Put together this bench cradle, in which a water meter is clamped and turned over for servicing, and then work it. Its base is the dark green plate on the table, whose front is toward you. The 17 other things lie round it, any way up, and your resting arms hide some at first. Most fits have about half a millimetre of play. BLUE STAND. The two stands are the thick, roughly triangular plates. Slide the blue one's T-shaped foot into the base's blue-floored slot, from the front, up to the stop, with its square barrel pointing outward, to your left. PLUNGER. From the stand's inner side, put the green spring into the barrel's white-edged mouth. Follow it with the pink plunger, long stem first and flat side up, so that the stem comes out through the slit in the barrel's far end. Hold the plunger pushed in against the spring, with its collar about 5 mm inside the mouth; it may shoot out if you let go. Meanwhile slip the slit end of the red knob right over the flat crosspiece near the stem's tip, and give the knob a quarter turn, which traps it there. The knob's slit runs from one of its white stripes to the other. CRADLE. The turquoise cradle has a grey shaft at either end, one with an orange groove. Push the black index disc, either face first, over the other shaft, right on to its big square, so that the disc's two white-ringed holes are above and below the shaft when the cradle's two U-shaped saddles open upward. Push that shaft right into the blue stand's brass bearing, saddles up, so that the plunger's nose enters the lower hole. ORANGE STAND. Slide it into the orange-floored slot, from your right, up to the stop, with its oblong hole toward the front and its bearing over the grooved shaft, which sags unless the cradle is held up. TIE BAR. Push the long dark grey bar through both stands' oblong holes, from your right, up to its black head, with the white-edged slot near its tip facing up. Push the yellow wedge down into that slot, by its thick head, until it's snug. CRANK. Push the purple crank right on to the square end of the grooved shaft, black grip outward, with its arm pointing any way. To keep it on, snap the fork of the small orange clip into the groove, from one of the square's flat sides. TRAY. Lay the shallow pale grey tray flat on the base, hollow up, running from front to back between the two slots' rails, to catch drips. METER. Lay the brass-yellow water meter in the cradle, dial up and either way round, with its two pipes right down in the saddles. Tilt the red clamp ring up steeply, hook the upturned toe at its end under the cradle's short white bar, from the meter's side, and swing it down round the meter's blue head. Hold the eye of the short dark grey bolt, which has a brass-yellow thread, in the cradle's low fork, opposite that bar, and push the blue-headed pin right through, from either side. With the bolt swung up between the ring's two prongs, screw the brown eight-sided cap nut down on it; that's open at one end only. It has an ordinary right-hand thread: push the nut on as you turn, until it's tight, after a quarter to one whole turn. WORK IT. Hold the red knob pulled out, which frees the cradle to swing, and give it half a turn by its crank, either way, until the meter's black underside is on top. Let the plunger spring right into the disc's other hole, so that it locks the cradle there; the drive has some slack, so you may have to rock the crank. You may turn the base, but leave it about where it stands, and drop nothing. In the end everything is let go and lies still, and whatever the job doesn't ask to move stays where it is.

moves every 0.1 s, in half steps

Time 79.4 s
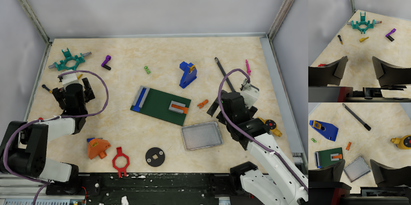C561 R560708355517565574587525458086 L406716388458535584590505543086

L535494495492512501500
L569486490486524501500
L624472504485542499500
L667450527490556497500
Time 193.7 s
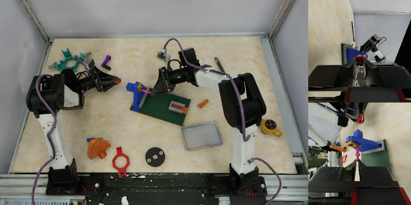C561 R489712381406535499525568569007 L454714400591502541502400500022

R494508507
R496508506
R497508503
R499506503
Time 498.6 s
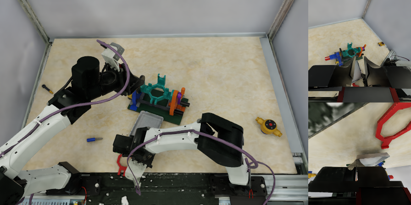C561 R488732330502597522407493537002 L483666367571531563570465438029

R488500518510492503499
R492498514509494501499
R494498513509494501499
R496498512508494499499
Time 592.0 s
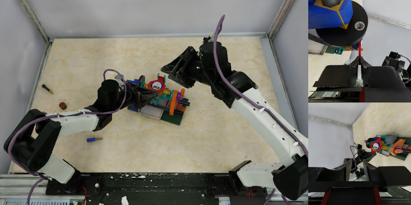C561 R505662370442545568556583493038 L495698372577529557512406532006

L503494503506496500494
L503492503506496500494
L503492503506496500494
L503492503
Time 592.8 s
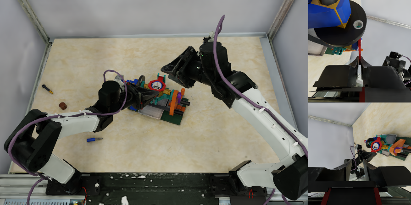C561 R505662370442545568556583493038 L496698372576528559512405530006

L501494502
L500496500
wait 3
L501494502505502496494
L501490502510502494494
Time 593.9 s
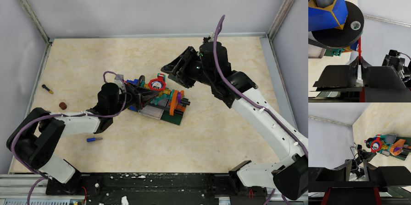C561 R505662370442545568556583493038 L496698373576523560510403524006

L499498503513500495494
L499498503512502493494
L499498503512502493494
L499498503512502493494
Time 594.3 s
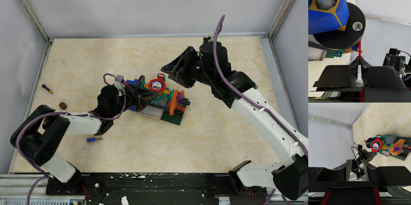C561 R505662370442545568556583493038 L496699373577519561508402519006

L499496503512502493494
L498496501513502495494
L499496503511502496494
L498498501511502496494
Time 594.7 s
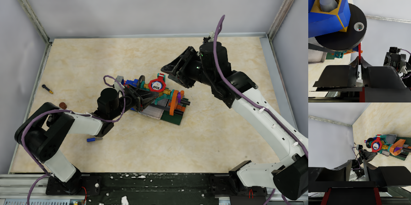C561 R505662370442545568556583493038 L496700372577515562507401515006

L499498503512502493494
L498498501512502493494
L498498501512500493494
L498496501511502496494
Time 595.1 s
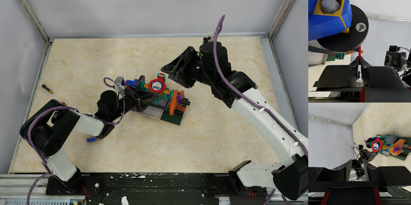C561 R505662370442545568556583493038 L496700372578511562505401511006

L498498501511500496495
L499498503513500495495
L499498503513500495495
L499498503513502495495
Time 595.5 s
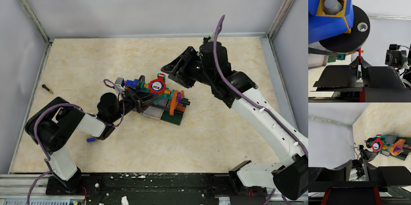C561 R505662370442545568556583493038 L496701372578507563504400507006

L498496501513502495495
L498498501513502495495
L497498503513500495495
L497498503513500495495
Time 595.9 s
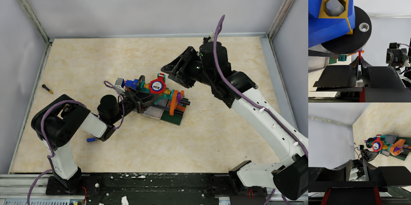C561 R505662370442545568556583493038 L496702373578503563502400502006

L496502501509500496495
L496506501507500497495
L496508501
L499506503
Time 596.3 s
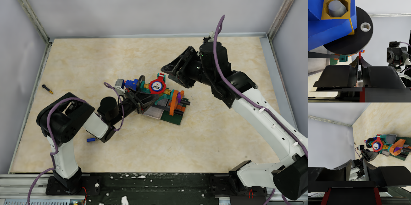C561 R505662370442545568556583493038 L496703373578500563501400499006

L498504501
L498502501
L498504501
L498504501
hold
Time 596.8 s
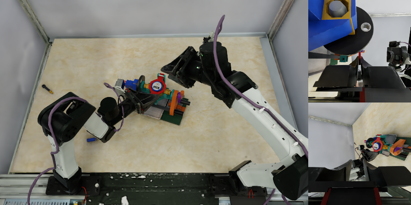C561 R505662370442545568556583493038 L496703373578499563501400498006

hold
hold
hold
hold
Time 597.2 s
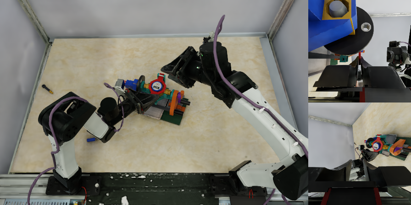C561 R505662370442545568556583493038 L496703373578499563500400498006

L502500499
L501498497
L501498497500502500514
L501498497500502500510
L502498499500500500509
hold
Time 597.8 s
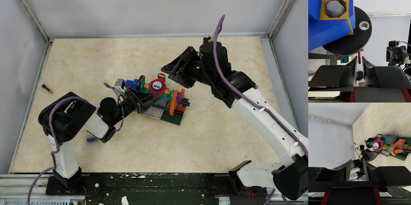C561 R505662370442545568556583493038 L496703373578498563500400497016

hold
hold
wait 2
L478506481496502501500
L454510460
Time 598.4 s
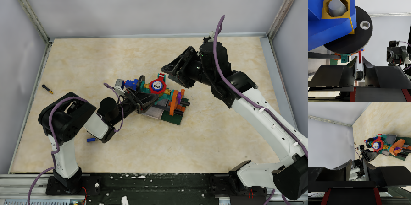C561 R505662370442545568556583493038 L495704371578500563501400499016

L443512458491500510500
L444496470492496512500
L444482505492486524500
L438480528491476533500
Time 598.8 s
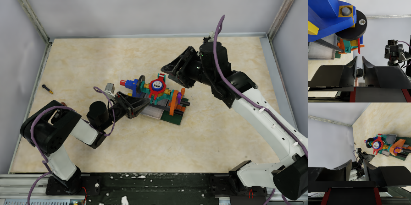C561 R505662370442545568556583493038 L486701368575505566506400500016

L414478566493460548500
L394478597495448558500
L373482622494438567507
L361486629493434571507
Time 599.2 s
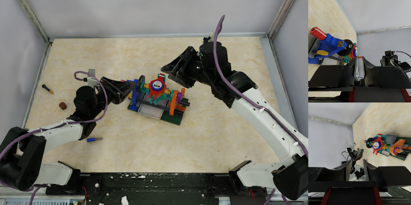C561 R505662370442545568556583493038 L470689382555513582527404498019

L346508618486434574520
L335522605482434576515
L324530588478438577525
L317532575476440576515
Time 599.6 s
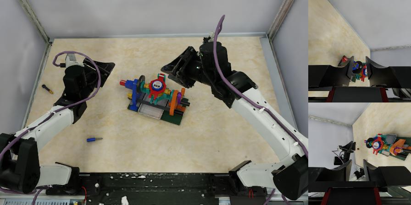C561 R505662370442545568556583493038 L447687398519528594554417514045

L312542558469442576524
L308550542464444574514
L308554521462446573523
L308556508460448569514
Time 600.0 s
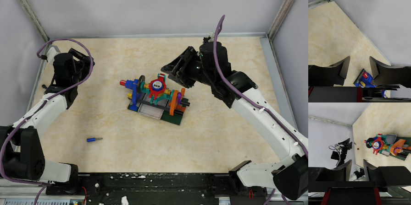C561 R505662370442545568556583493038 L419693405483541589571442541071

L310558492457452566519
L314560484455454562510
L323564474456456558507
L331570469456458553500
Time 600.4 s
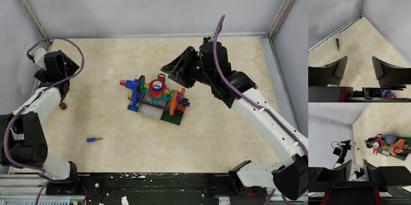C561 R505662370442545568556583493038 L392704403452549572572474565085

L352580472461466543500
L370584480467470536500
L401578489477478524500
L429574495484482515500
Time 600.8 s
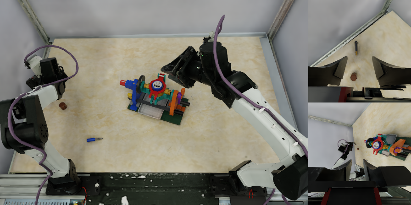C561 R505662370442545568556583493038 L374719398436554555565499576085

L457542500495488508500
L475516501500492506500
L484496502504494505500
L487494501504494505500
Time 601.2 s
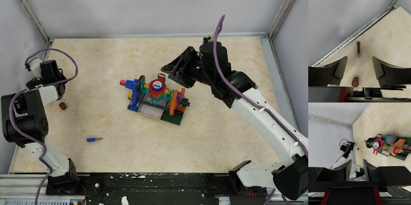C561 R505662370442545568556583493038 L372723399435554553564502577085

L489496498501494504500
L488498496501492504500
L490500495501494502500
L492500497
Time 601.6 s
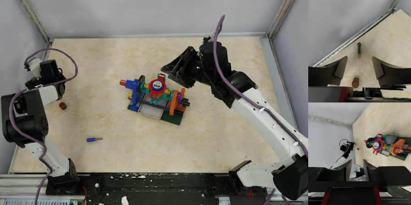C561 R505662370442545568556583493038 L370723399433552552562502578085

L495502498
hold
L502504499
L503504501
L503504501
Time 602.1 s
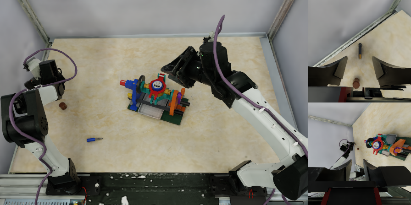C561 R505662370442545568556583493038 L370723398432552552562502579085

L503504501
hold
hold
hold
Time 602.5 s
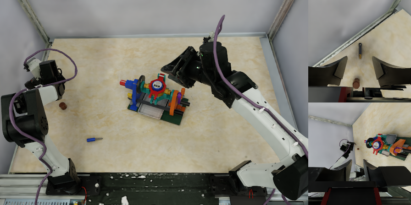C561 R505662370442545568556583493038 L370723398432552552562502579085

L507532497483502479460
L512564493464504456460
L495568510466504455460
L481556522475502463486
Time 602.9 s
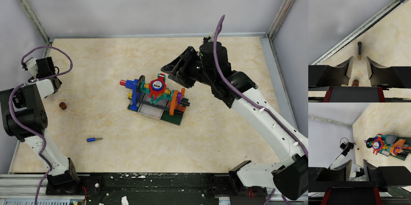C561 R505662370442545568556583493038 L368729400439565545561502579039

L482548515485502478491
L489540515490502487500
L498522511495504491500
L501506513498504494500
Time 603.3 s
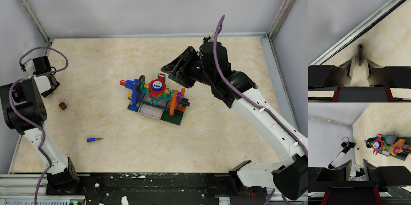C561 R505662370442545568556583493038 L365735402443571542560502580034

L502502506498504494500
L503500501496504495500
L503500501497504497500
hold
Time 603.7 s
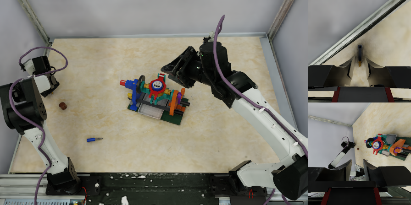C561 R505662370442545568556583493038 L365735402443571542561502579034

hold
hold
hold
hold
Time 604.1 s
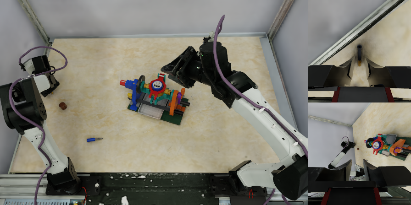C561 R505662370442545568556583493038 L365735403445572542561501579034

hold
hold
L500500500500500500465
L500500500500500500465
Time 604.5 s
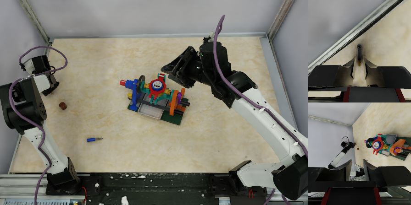C561 R505662370442545568556583493038 L365735403445572542562501579016

L500500500500500500477
L499500498500500500491
L499500498500500500491
L499502498500500500491
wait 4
R508494482518482474500 L519482495499500492491
R516484464536462450500 L538462487499500486491
